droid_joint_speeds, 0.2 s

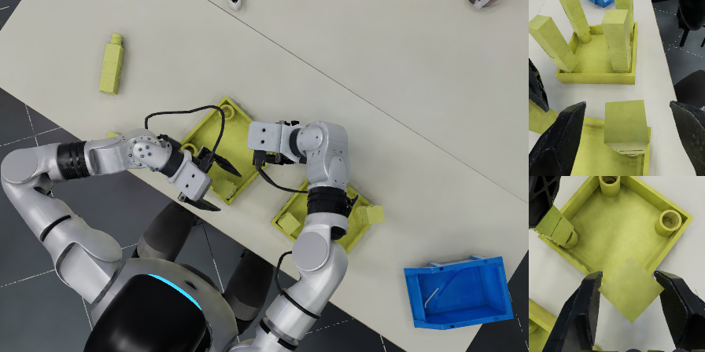R joints -100 -21 111 54 67 -11 75, 317 36 114, -27 51 -82, 88 47 0, 42. L joints -27 76 -32 -33 -44 13 -41, 204 47 130, 8 -86 -50, -99 -1 -14, 69. Camera 228 -22 1043, 4 3 -100, 55 -83 0

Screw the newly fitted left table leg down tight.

[0.00, 0.00, 0.00, 0.00, 0.00, 0.00, 0.00, 1.00, -0.92, 0.01, -0.13, -0.67, -0.30, 1.45, 0.36, 0.15]
